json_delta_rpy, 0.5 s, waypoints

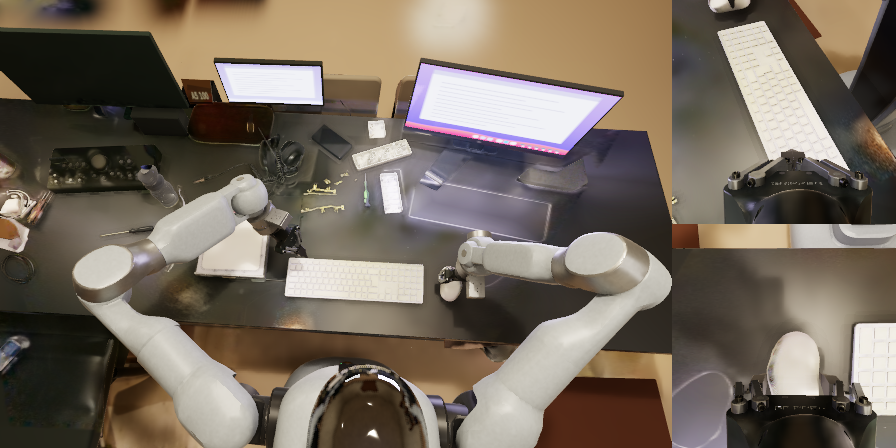R 370 -301 43, 1 0 -100, 2 100 0, 62. L 407 146 134, -21 -46 -86, -91 42 0, 0. Camera 59 35 1282, 37 2 -93, 5 -100 -1

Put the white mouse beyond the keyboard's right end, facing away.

{"right": {"position": {"x": -8.9, "y": 1.5, "z": -25.6}, "rotation": {"roll": 0.1, "pitch": 0.5, "yaw": 0.2}, "grip": 0.48}, "left": {"rotation": {"roll": 0.0, "pitch": 0.0, "yaw": -0.1}}}
